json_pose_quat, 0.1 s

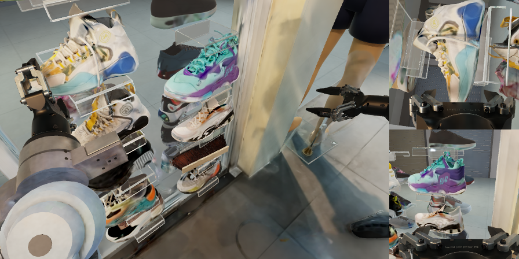R 418 -324 748, 92 28 -28, 29 -96 -1, 103. L 672 236 911, 97 -24 2, 0 -10 -100, 90. Camera 212 261 1159, 55 -45 -71, -63 -78 0
{"right": {"position": [0.418, -0.324, 0.748], "rotation": [0.093, -0.793, -0.113, -0.591], "gripper": 0.103}, "left": {"position": [0.672, 0.236, 0.911], "rotation": [0.413, -0.457, 0.529, -0.584], "gripper": 0.090}}

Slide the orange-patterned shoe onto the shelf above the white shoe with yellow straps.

{"left": {"position": [0.635, 0.245, 0.910], "rotation": [0.415, -0.457, 0.528, -0.584], "gripper": 0.091}}
